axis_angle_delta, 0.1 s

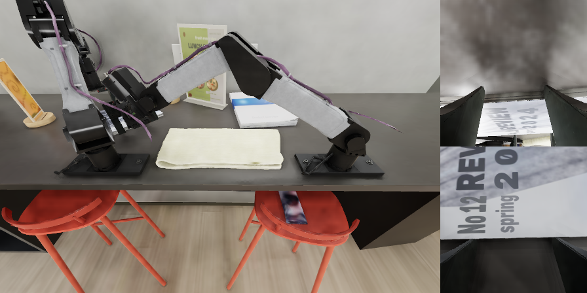R 194 327 19, 61 63 -47, 72 -70 0, 87. L 345 514 12, -9 -8 -99, 65 -76 1, 68. Camera -328 2 343, 77 1 -64, 1 -100 0

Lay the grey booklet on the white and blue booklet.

right position: 2.8 -0.4 1.0; rotation: 0.52 -0.14 -0.84 3.6
left position: -1.6 -2.6 0.0; rotation: -0.64 0.33 -0.69 8.6
